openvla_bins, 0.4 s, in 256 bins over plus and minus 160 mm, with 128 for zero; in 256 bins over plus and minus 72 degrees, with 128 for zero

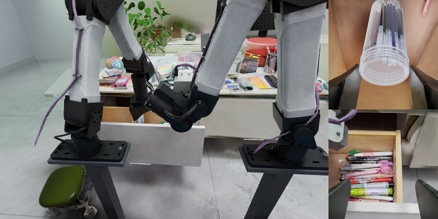R 61 -8 608, 9 -38 92, 100 1 -9, 72. L -125 22 774, 7 81 58, -1 59 -81, 54. Camera 819, -4 -84 -54

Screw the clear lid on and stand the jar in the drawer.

128 128 128 128 128 128 212 128 131 130 128 128 128 133
